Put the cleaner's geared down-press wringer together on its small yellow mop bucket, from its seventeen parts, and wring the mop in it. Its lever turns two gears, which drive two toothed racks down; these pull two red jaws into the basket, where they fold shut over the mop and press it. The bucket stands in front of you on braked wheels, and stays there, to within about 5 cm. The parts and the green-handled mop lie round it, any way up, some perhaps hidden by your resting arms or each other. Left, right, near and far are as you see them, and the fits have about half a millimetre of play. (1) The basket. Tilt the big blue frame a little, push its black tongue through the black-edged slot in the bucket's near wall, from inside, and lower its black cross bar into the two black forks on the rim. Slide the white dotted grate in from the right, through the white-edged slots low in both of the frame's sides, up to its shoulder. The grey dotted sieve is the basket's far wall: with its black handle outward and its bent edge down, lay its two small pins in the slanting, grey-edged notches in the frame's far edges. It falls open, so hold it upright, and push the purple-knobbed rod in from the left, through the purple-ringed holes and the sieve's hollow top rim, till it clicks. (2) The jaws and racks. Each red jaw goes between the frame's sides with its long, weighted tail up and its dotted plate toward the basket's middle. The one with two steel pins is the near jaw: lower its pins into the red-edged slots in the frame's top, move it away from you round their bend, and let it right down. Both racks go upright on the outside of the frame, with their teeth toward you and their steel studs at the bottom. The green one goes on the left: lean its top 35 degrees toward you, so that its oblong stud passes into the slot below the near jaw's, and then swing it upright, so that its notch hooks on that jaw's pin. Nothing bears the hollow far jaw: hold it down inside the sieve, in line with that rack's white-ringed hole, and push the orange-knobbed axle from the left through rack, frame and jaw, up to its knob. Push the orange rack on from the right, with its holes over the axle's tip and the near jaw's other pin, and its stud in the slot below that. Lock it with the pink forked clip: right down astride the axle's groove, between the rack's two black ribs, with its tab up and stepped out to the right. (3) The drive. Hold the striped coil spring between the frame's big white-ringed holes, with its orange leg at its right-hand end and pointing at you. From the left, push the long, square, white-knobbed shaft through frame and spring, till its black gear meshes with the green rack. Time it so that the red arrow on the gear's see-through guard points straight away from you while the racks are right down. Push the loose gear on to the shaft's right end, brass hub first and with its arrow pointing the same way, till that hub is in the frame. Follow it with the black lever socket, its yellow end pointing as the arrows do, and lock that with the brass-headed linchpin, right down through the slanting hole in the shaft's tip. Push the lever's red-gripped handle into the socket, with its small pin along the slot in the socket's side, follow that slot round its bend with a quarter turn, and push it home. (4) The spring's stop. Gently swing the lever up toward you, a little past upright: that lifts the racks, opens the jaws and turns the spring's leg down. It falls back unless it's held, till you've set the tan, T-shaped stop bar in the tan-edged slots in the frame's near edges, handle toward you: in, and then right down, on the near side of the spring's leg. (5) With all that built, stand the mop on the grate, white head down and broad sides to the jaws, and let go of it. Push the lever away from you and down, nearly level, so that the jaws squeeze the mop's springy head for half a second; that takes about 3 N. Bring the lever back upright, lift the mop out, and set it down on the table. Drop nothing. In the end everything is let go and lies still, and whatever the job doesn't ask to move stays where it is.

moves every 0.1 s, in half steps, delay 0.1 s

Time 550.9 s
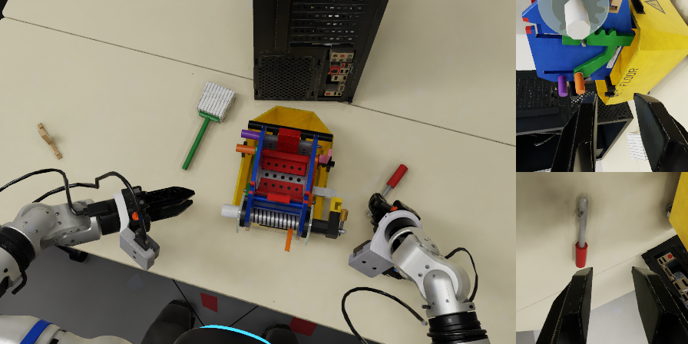C570 R550715315497579561417464542030e561676243 L475698311592525531480596481027e414660268

R510510512461520480500
R511508509463518479500
R510510507463518479500
R512514505475512484500
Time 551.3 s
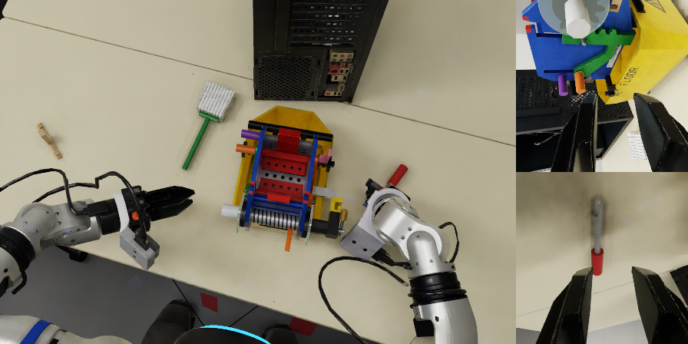C570 R551717318513590541419486556030e556675254 L475697312592525531480596481027e414660268

R512516505487508491500
R510514506495504495500
R505506511
R503504512501502496500
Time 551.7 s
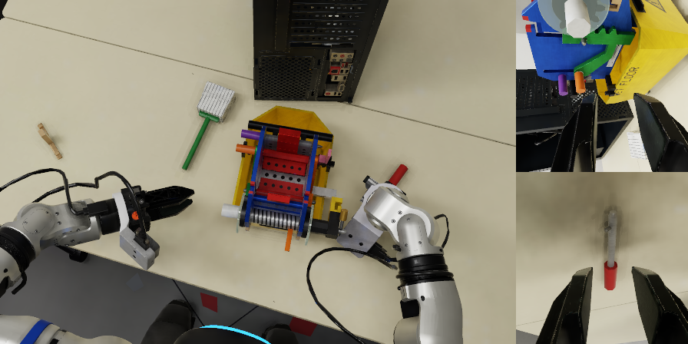C570 R552722317518593531421495561030e552675259 L474697312592525531480596481027e414660268

R501502512
R500502515501500496500
R501498512
R503494510
